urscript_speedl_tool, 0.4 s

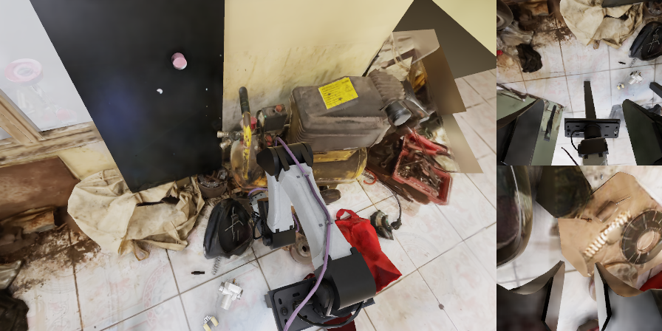R 218 914 244, 12 87 48, 85 -33 40, 33. L -332 245 145, -13 88 45, 96 0 29, 87. Camera 1014, 13 87 47, 99 -14 0

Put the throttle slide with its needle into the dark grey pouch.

speedl(in_tool([-0.004, 0.076, 0.039, -0.25, 0.12, 1.00]), a=5) # right
rq_move(160) # right
speedl(in_tool([0.000, 0.000, 0.000, 0.00, 0.00, 0.00]), a=5) # left
rq_move(0) # left
